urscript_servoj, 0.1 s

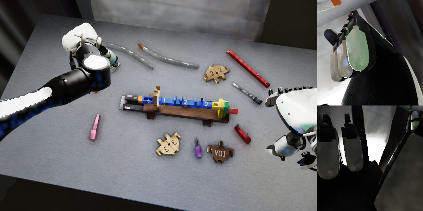R joints -21 -26 32 -106 -18 47, 386 -221 188, 12 51 -85, -98 -5 -17, 89, tips 35 133 69, 38 18 82, 24 77 -1, 40 74 -13, 55 71 -26. L joints 21 -69 78 75 67 -59, 580 244 109, 49 -39 -78, 66 75 4, 48, tips 18 -109 85, 21 -39 90, 15 -74 13, 32 -73 3, 49 -72 -7. Camera 152 16 750, 40 6 -92, 14 -99 0
servoj([-0.3602, -0.4579, 0.5502, -1.8471, -0.3199, 0.8209]) # right
rq_move(18) # right
set_thumb([0.035, 0.133, 0.069]) # right
set_index([0.038, 0.018, 0.082]) # right
set_middle([0.024, 0.077, -0.001]) # right
set_ring([0.040, 0.074, -0.013]) # right
set_little([0.055, 0.071, -0.026]) # right
servoj([0.3634, -1.1969, 1.3544, 1.3096, 1.1671, -1.0357]) # left
rq_move(124) # left
set_thumb([0.018, -0.109, 0.085]) # left
set_index([0.021, -0.039, 0.090]) # left
set_middle([0.015, -0.074, 0.013]) # left
set_ring([0.032, -0.073, 0.003]) # left
set_little([0.049, -0.072, -0.007]) # left

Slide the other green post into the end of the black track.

rq_move(5) # right
set_index([0.038, 0.019, 0.082]) # right
servoj([0.3964, -1.3481, 1.5126, 1.2265, 1.3242, -1.1391]) # left
rq_move(107) # left
set_thumb([0.019, -0.109, 0.085]) # left
